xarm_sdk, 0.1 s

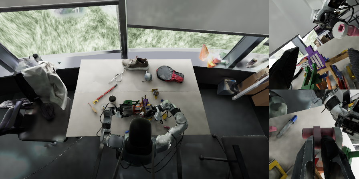R 205 -47 178, -43 82 -39, 44 56 70, 10. L 233 71 192, 14 -98 17, -76 -22 -62, 68. Camera -92 37 1154, 46 1 -89, 7 -100 2
right.set_servo_cartesian([204.6, -47.2, 177.9, 119.0, -37.2, -170.6])
right.set_gripper_position(101)
left.set_servo_cartesian([233.4, 70.9, 191.6, -74.5, -50.1, 176.1])
left.set_gripper_position(705)

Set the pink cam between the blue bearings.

right.set_servo_cartesian([214.6, -36.3, 188.2, 110.9, -40.7, -170.4])
right.set_gripper_position(0)
left.set_servo_cartesian([226.8, 50.6, 195.2, -71.8, -48.8, 168.9])
left.set_gripper_position(721)
